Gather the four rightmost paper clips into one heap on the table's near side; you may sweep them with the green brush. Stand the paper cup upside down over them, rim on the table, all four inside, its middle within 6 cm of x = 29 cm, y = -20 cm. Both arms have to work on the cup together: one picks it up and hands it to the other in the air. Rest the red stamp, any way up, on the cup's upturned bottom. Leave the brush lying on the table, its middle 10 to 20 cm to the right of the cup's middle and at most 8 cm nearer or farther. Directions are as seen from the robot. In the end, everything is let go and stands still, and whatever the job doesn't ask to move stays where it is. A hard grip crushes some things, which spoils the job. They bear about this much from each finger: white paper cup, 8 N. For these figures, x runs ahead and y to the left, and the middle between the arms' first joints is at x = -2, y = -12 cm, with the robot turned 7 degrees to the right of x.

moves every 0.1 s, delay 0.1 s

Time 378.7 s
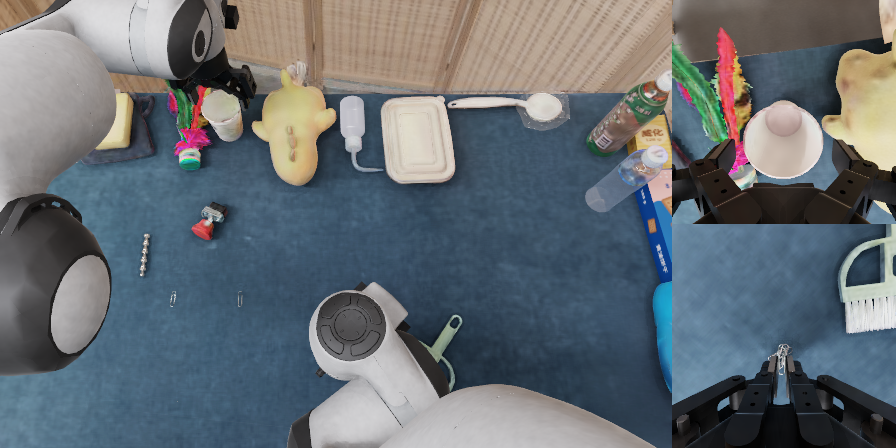C569 R506702268500600500572500431007e541547213 L449686379500600499599500486085e434581268

L500518503
L500515503
L500510503
L500505503
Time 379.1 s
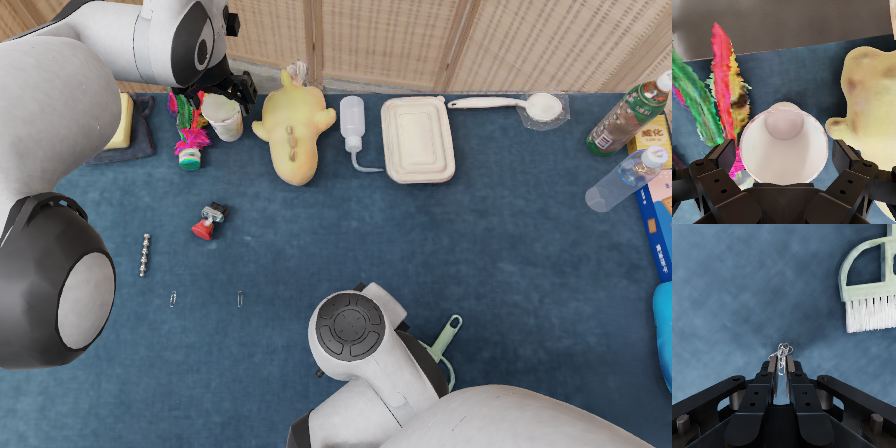C569 R506702268500600500572500431007e541547213 L449690379500600499599500486085e434582269

L500501504
L500500504
L500500503
L500500503
L500500503
L500501502
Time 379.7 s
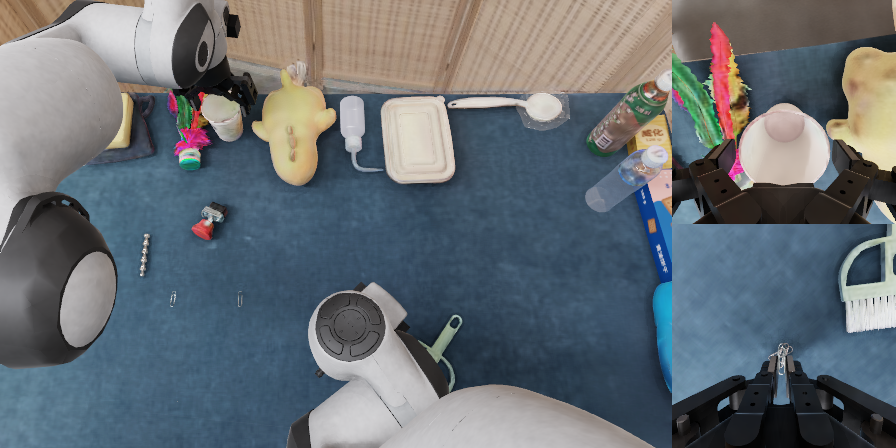C569 R506702268500600500572500431007e541547213 L449691379500600500599500486085e434582269

hold
hold
hold
hold
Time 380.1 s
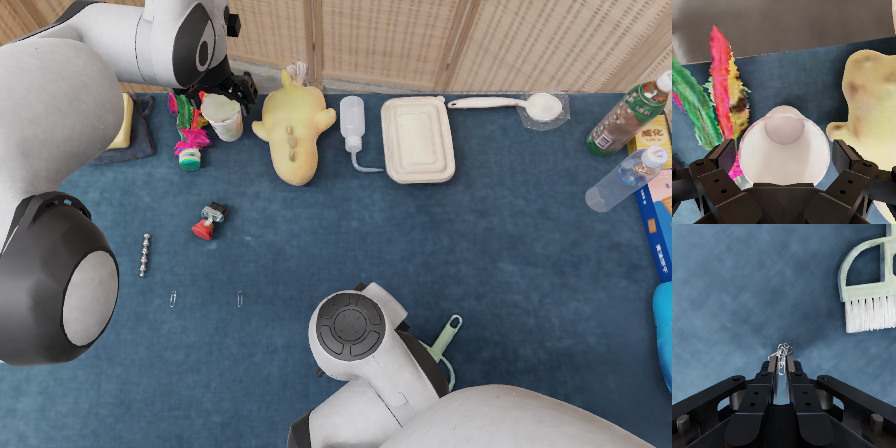C569 R506702268500600500572500431007e541547213 L449691379500600500599500486085e434583270

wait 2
L500501499
L500504499
R499500501500500500521 L500504499
R499500501500500500521 L500504500
R499484501500499500519 L500502500500500500481
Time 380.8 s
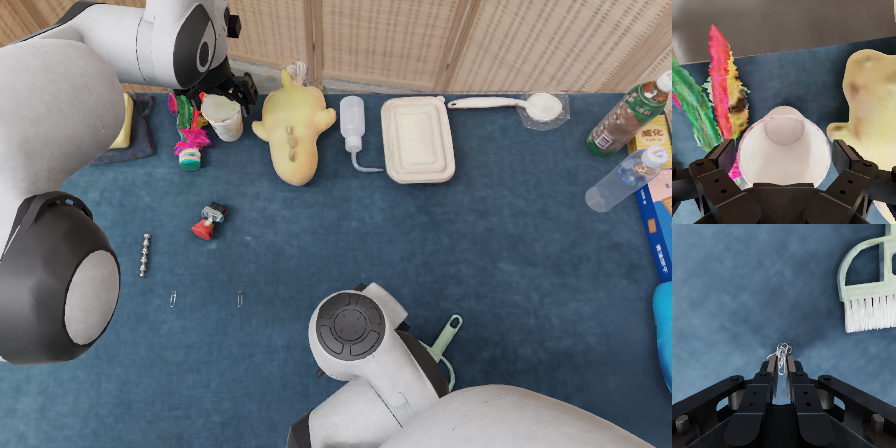C569 R506702268500600500572500430013e541547213 L449692379500600499599500486085e434583270

R500468502500499500510 L500501500500500500481
R502454506499500504540 L500484500500500500484
R506444511499501507540 L500468500500500500494
R511442517497504515540 L503452491500500496500
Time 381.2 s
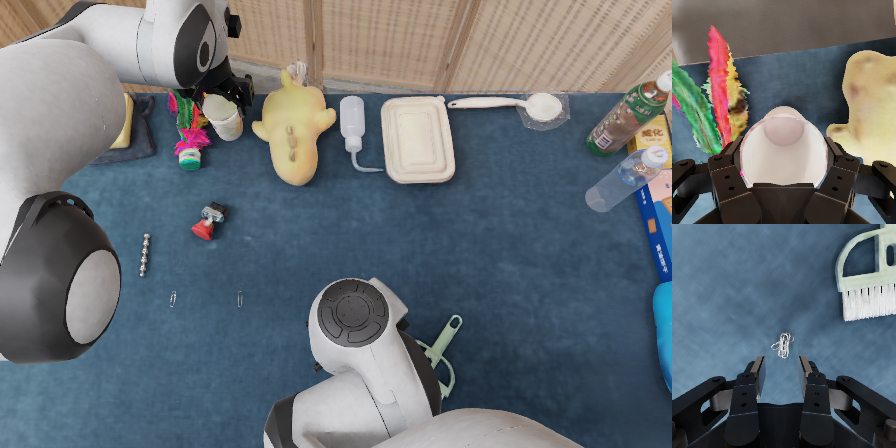C569 R504696268496600496570500428036e540545206 L449691380500600500599500486066e434583270

R512445520494507521540 L506440480499499493500
R513449523492509527536 L513440460497499483500
R512453525491510530527 L518446442496499475500
R510455527490511531518 L521455427495499470500
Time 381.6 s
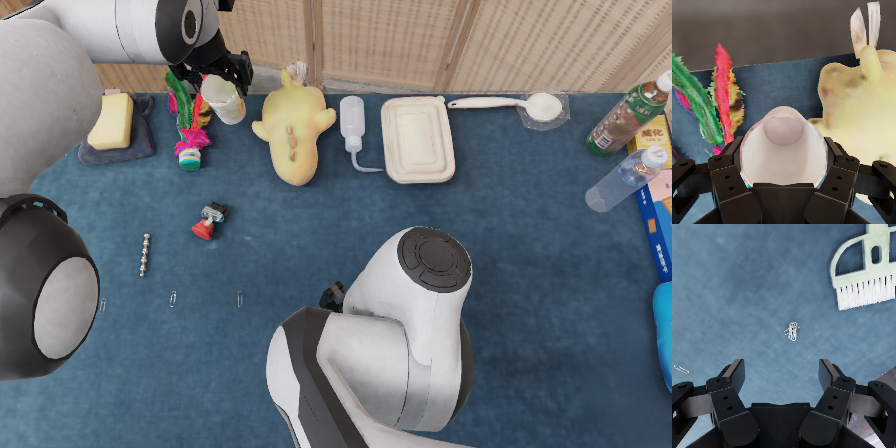C569 R507681272475596489561507421072e540543194 L453677380511599502599489487066e432577265

R510457528490511531509 L521461418495499468500
R510458529490511531500 L522464415495498468500
R510460529489511531500 L523465414496498469500
R511462530489511531500 L524466413496498469500
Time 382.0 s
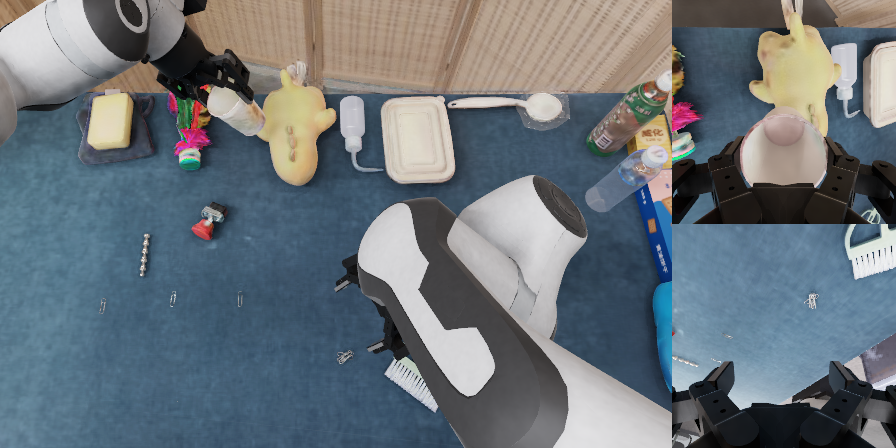C569 R509667279445582484547515413085e545543195 L460665364546589499589455490066e424564254

R511464531488512531500 L524466412496499469500
R512465531488512531500 L524465413496499469500
R512466531488512532500 L523466414496499470500
R513466531488512531500 L523466415497498470500
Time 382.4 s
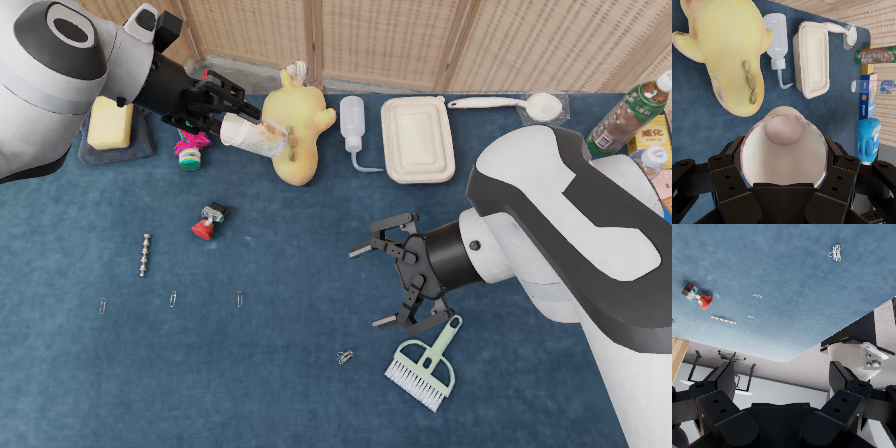C569 R511653286420557484529515406085e550544202 L469654346574567498567426493066e421554242

R514466531488512531500 L523467416497498470500
R514466531488512531500 L523467416496498469500
R514466531487512531500 L523468416496498469500
R514470528487511528500 L522470420496498470500
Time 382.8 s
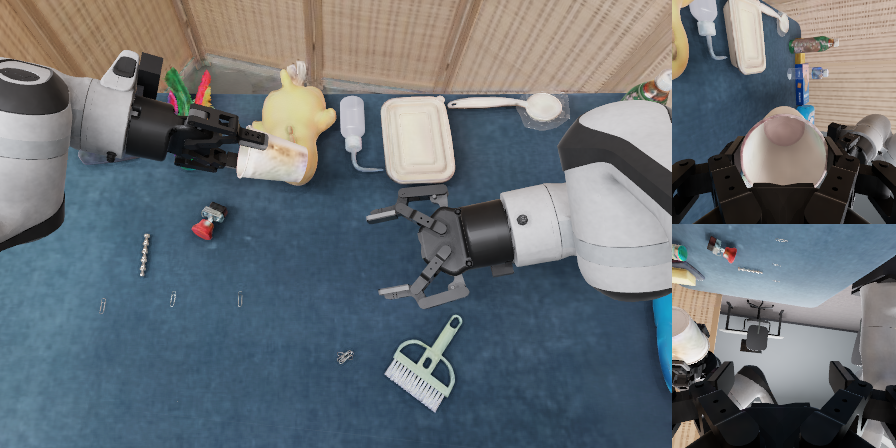C569 R513641294404526491513511401085e555546210 L477643328593538499537407496066e420549232

R513473526487510525500 L521472423496498472500
R498485518491507516500 L517477432496498477500
R482494511494503509500 L514480439496498480500
R473501505496501503500 L508488455497499488500
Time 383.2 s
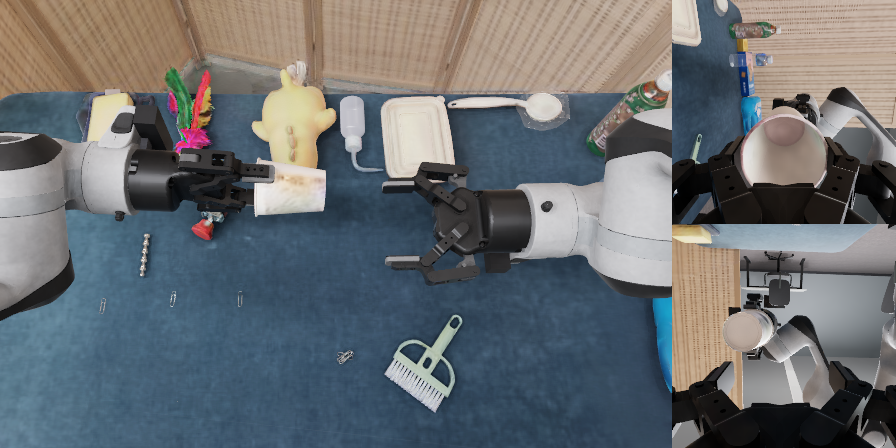C569 R515632301400501499501503400085e559549217 L483634311600508500508400498066e422546225

R469503501497500500500 L503494467497499494500
R478505500497500499500 L500499476
R489508499497501497500 L499500481
R498510500497502496500 L499500482
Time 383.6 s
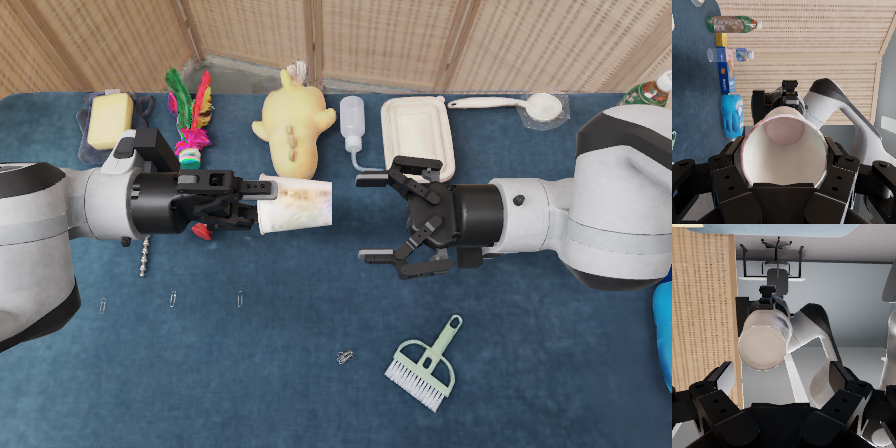C569 R507629301400497497503502400085e558549218 L485632306600500501500400498066e423545222

R502511501498503496500 L499501482
R502511501498503496500 L499501484
R502511501498503496500 L499501488
R501509500498502497500 L499500493
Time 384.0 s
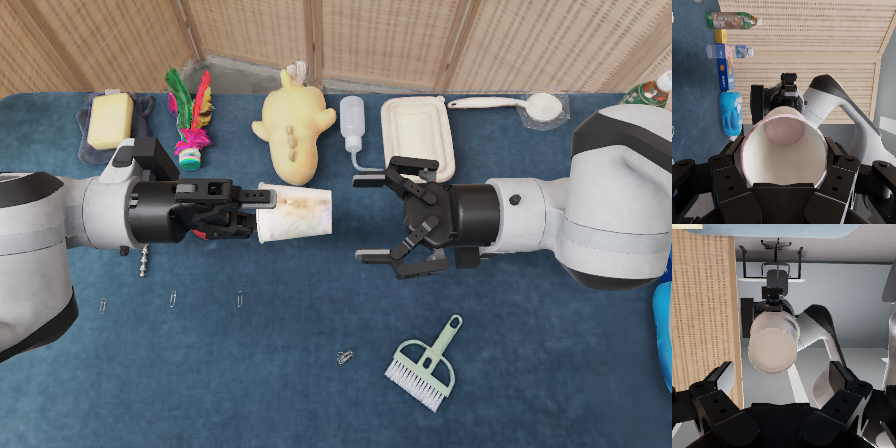C569 R506630302400498498502501400085e558549218 L485632303600500501500400499066e423545220

R500505499 L499500497
R499502498
hold
R499499499 L500500502
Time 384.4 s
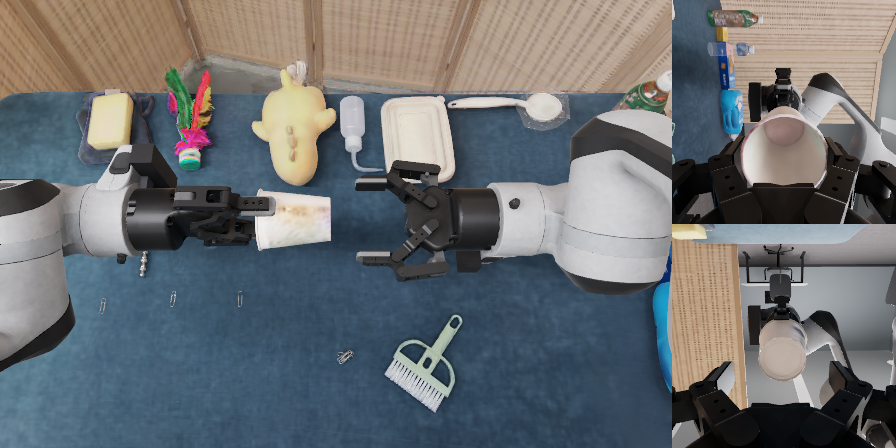C569 R507633302400500499501500400085e558549218 L485632301600500501500400500066e424544218

R499498499 L500501502
L500501502
L500501502
L500501502
